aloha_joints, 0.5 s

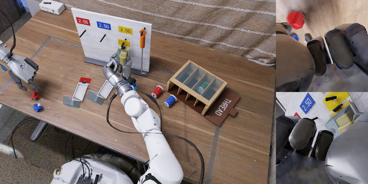R joints -14 -37 -73 -68 -159 -32 0, 699 -35 160, 99 3 12, 3 -100 -3, 47, tips -17 -139 238, -16 -194 238, 4 -138 136, 28 -137 128, 37 -151 114. L joints -24 57 100 -62 90 -65 47, 446 326 67, -5 13 -99, 32 -94 -14, 31, tips -55 148 221, -53 186 222, -24 140 125, -1 144 121, 16 150 113. Camera 84 -330 901, 52 18 -84, 33 -94 0
[-0.412, 1.003, 1.738, -1.088, 1.568, -1.130, 0.812, 0.33, -0.055, 0.148, 0.221, -0.053, 0.186, 0.222, -0.024, 0.140, 0.125, -0.001, 0.144, 0.121, 0.016, 0.150, 0.113, -0.251, -0.638, -1.268, -1.183, -2.783, -0.563, 0.008, 0.50, -0.017, -0.139, 0.238, -0.016, -0.194, 0.238, 0.004, -0.138, 0.136, 0.028, -0.137, 0.128, 0.037, -0.151, 0.114]

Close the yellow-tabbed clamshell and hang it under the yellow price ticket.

[-0.412, 1.003, 1.738, -1.088, 1.568, -1.130, 0.812, 0.32, -0.056, 0.147, 0.221, -0.053, 0.186, 0.222, -0.024, 0.140, 0.125, -0.001, 0.144, 0.121, 0.016, 0.150, 0.113, -0.249, -0.637, -1.272, -1.177, -2.784, -0.569, 0.010, 0.66, -0.019, -0.132, 0.239, -0.018, -0.198, 0.239, 0.004, -0.138, 0.136, 0.028, -0.137, 0.128, 0.037, -0.151, 0.114]
